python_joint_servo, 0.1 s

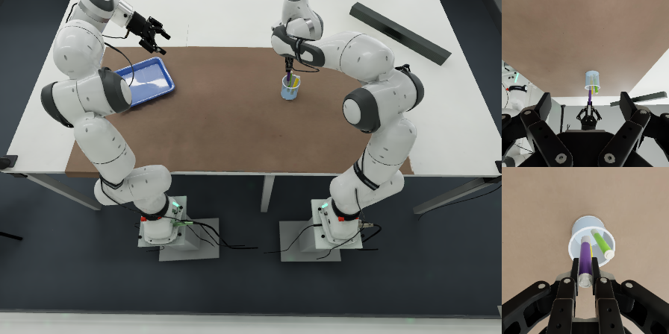R joints 12 12 12 -100 -7 113 -59, 581 -171 198, 5 -6 -100, 100 -6 5, 17. L joints 12 12 -4 -90 -42 88 -70, 600 350 300, -6 -70 -71, 100 -8 0, 87. Camera -318 -5 1105, 41 0 -91, 0 -100 0
right.servo_j([0.205, 0.201, 0.210, -1.742, -0.126, 1.979, -1.027])
right.gripper.move(0.017)
left.servo_j([0.206, 0.212, -0.070, -1.576, -0.728, 1.541, -1.223])
left.gripper.move(0.087)

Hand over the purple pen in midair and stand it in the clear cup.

right.servo_j([0.209, 0.216, 0.201, -1.862, -0.155, 2.122, -0.991])
right.gripper.move(0.000)
left.servo_j([0.206, 0.212, -0.070, -1.576, -0.728, 1.542, -1.223])
